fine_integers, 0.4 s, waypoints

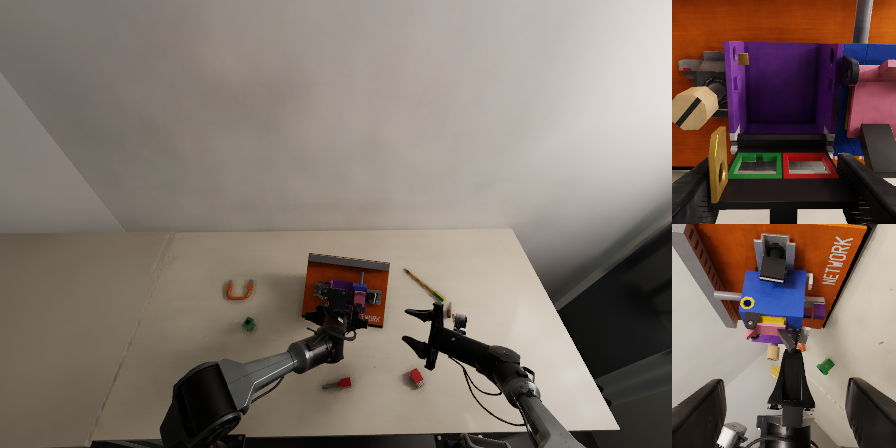R 265 -177 184, 57 70 -43, -67 9 -74, 69. L 329 5 136, 69 -10 -72, -14 -99 1, 63. Camera -52 34 926, 67 -2 -74, -1 -100 2
26524,-17703,18402,-16072,12255,-467,6932,32907,499,13554,28530,-2035,11491,6317

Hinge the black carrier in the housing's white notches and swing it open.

26522,-17701,18405,-16073,12252,-467,6961,31614,785,11866,28625,-1882,11332,6112
